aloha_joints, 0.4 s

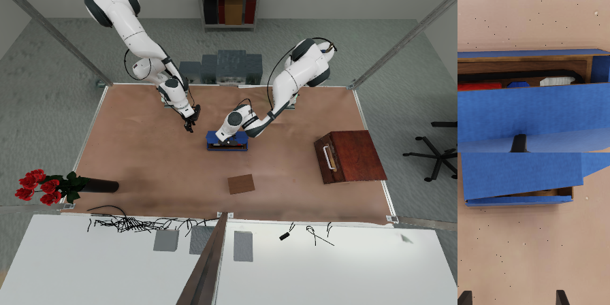R joints 41 -9 -6 -155 -16 160 -37, 378 -254 173, 25 9 -96, 97 -6 24, 70. L joints -12 40 -41 -91 12 122 -53, 444 -11 173, -16 -19 -97, 2 -98 18, 0. Camera 854 35 1063, -31 -2 -95, -2 100 -1
[-0.217, 0.699, -0.717, -1.592, 0.205, 2.138, -0.922, 0.00, 0.723, -0.164, -0.101, -2.704, -0.282, 2.793, -0.644, 0.80]

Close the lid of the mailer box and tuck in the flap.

[-0.215, 0.877, -0.707, -1.392, 0.161, 2.052, -0.805, 0.00, 0.703, -0.122, -0.004, -2.683, -0.417, 2.845, -0.434, 0.79]
